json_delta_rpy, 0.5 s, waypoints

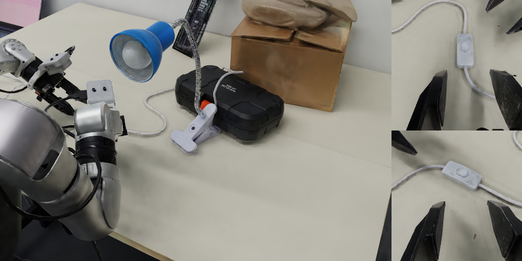R 326 21 46, 57 53 -63, 68 -73 1, 46. L 358 125 55, 17 -79 -59, -98 -21 0, 45. Camera -216 -490 587, 70 38 -60, 48 -88 0

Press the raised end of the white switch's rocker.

{"right": {"position": {"x": -8.7, "y": -4.2, "z": 1.8}, "rotation": {"roll": 0.1, "pitch": -0.1, "yaw": 0.4}, "grip": 0.56}, "left": {"position": {"x": -1.1, "y": 12.9, "z": 12.9}, "rotation": {"roll": -0.5, "pitch": 0.1, "yaw": 0.0}, "grip": 0.56}}
